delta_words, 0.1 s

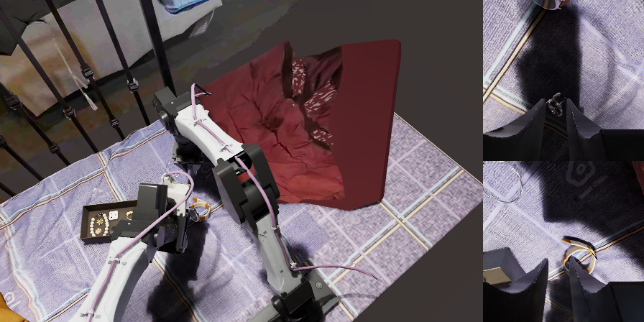R -138 848 486, 2 99 15, 99 1 -14, 21. L -151 860 283, 24 89 40, 96 -15 -24, 21. Camera 958, 0 86 52, 100 0 0

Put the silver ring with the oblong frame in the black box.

R right 4 up 3 near 3 tipaway 1 close 1 L left 58 up 22 away 55 tipaway 6 ccw 10 tipleft 3 close 13
